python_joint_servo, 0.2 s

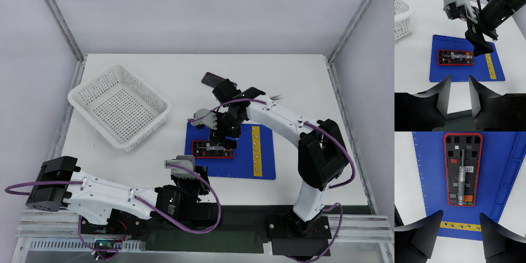R joints 37 104 81 -54 -15 -51, 281 -72 94, 0 34 -94, 100 -1 0, 70. L joints -95 80 51 -34 -78 -79, 136 19 184, 96 -18 -21, -12 -95 29, 36. Camera -157 15 946, 48 1 -88, 2 -100 -1
right.servo_j([0.648, 1.815, 1.418, -0.946, -0.259, -0.884])
right.gripper.move(0.070)
left.servo_j([-1.664, 1.391, 0.884, -0.593, -1.354, -1.384])
left.gripper.move(0.036)

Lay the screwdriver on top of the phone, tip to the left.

right.servo_j([0.535, 1.730, 1.359, -1.041, -0.338, -1.043])
